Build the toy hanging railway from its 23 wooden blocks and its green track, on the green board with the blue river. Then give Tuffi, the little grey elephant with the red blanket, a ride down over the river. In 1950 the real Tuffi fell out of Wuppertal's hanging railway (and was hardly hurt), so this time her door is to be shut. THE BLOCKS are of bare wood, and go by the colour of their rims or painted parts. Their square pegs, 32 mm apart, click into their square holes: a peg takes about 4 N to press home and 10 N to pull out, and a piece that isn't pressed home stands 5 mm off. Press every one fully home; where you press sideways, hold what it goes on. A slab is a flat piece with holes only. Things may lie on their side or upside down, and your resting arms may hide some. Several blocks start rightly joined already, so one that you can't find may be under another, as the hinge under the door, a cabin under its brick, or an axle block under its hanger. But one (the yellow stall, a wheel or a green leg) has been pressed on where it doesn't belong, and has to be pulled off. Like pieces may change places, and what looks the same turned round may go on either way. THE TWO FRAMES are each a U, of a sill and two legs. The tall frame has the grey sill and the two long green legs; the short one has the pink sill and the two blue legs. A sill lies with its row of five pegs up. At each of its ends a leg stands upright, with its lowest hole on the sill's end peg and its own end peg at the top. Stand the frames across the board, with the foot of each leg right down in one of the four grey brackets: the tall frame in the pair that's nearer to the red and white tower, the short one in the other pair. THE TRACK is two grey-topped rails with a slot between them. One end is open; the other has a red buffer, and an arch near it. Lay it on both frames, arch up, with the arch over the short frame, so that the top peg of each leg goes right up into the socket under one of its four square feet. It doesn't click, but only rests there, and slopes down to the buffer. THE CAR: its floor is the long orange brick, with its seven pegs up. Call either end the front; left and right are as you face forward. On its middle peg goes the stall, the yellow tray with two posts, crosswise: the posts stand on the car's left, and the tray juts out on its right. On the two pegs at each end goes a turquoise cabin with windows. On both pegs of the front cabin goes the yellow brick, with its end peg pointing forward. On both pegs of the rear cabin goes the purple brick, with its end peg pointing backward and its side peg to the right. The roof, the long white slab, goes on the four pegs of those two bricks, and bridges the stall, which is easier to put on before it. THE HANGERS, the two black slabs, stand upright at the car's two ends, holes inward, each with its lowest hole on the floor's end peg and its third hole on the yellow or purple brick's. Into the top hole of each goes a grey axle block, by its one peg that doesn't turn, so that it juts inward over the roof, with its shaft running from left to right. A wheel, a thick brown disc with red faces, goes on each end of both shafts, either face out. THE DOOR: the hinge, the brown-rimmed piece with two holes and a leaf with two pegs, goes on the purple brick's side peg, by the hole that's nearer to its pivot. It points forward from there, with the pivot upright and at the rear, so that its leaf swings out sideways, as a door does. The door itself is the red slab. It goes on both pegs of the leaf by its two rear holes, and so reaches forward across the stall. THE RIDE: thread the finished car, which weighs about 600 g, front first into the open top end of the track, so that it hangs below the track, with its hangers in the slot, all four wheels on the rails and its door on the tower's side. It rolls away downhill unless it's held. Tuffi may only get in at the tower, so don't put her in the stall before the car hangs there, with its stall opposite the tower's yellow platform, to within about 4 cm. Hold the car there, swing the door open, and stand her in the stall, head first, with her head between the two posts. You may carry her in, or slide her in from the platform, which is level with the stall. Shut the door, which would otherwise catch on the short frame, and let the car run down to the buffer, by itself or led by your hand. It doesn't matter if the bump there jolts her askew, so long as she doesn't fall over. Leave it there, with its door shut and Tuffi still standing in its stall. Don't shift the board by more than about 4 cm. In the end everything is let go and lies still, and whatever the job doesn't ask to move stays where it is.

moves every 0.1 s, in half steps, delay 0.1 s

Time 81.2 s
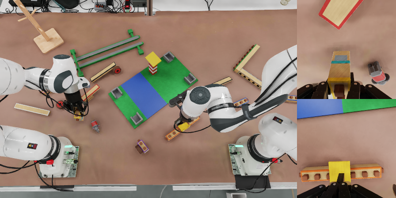C569 R544736305503600500583497555000e639599309 L397743314497586450600500495032e377590277

R492522490500496508500
R492520492502496508500
R494516494502496506500
R494512494502496506500
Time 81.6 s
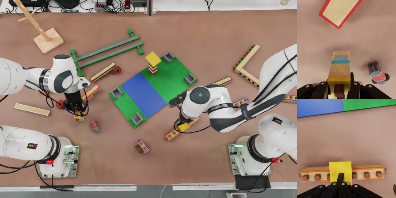C569 R544738304502600499583498555000e638599309 L397743314497586450600500495032e377590277

R492508494502496506500
R492506494502496506500
R492506494502496506500
R494506494502496506500
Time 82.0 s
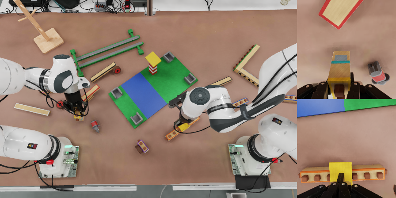C569 R543739304502600499583499556000e637599309 L397743314497586450600500495032e377590277

R498506494
R500504496
hold
hold
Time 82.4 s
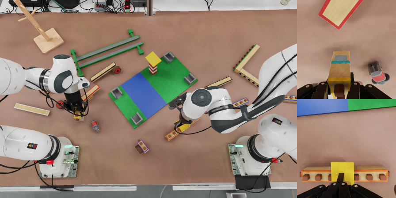C569 R543740303500600500581500558000e637599309 L397743314497586450600500495032e377590277

hold
hold
R504502498500504500500
R508506494
